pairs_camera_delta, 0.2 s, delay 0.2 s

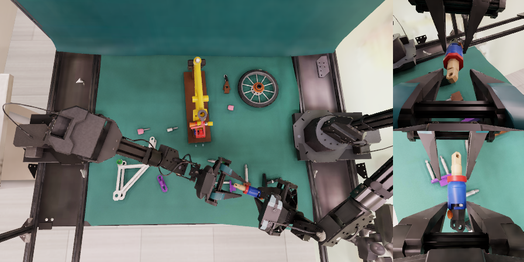R 198 200 633, -42 -17 89, 34 -94 -1, 27. L 144 186 654, 94 33 -2, -33 94 -4, 40. Camera 793, 2 -22 -97

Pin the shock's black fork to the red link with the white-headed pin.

R: position x=+0 y=+0 z=+0 grip=-27 | L: position x=-28 y=-13 z=-8 rotation rx=-0.1 ry=+0.7 rz=-0.3 grip=+1
